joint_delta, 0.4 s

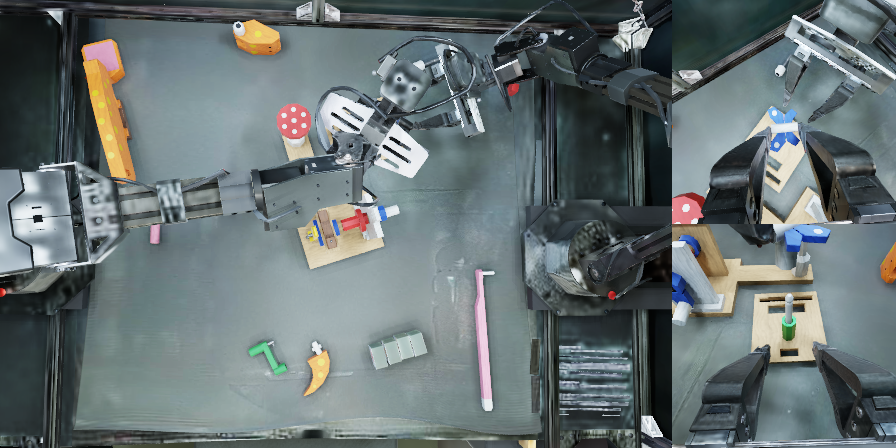R joints -66 17 35 75 63 -136, 240 -154 74, -28 81 -51, 95 32 -1, 40. L joints 11 33 -25 -142 -57 116, 215 -104 160, 59 -37 -72, -52 -85 0, 25. Camera 10 10 846, 5 -6 -100, 1 -100 6

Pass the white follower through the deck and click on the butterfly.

R500500501500499501501 L504509512500511496475
